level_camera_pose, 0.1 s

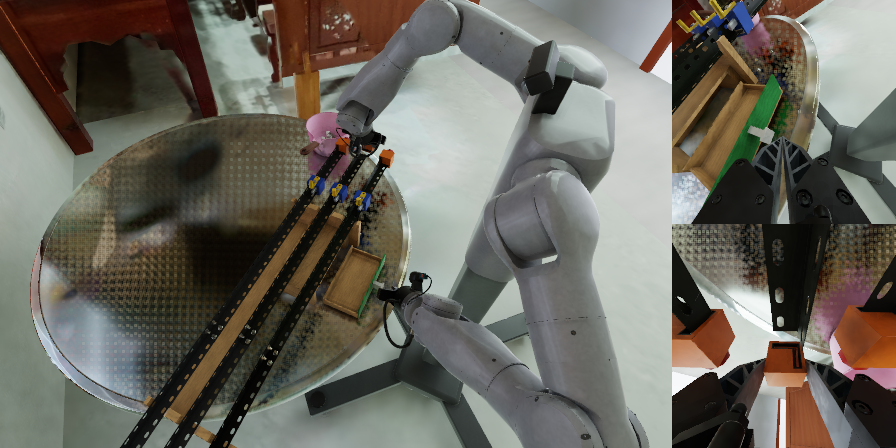R 106 833 1002, 22 85 48, -90 -1 43, 40. L 144 896 481, -24 71 66, 94 35 -4, 0. Camera 940, 0 78 62, 100 0 0
R527708500522585548410499543040 L536724370476571566594535496000

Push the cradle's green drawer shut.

R526708500522585548410499543000 L536725371477571566594535496000
